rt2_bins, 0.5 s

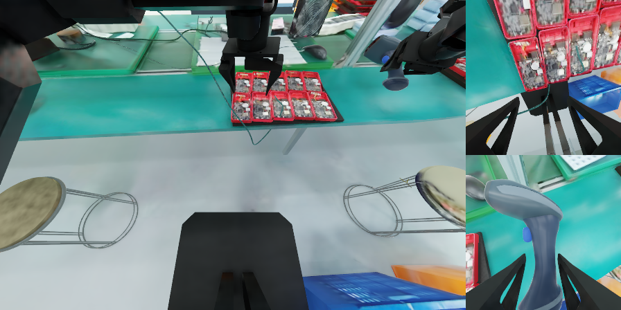R 635 -462 95, 57 -21 -79, -34 -94 1, 52. L 521 -18 107, 2 -9 -100, -23 -97 8, 79. Base. Camera 217 25 305, 50 0 -87, 0 -100 0

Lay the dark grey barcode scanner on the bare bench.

0 130 110 91 130 129 124 216 120 136 108 141 139 141 50 128 128 128
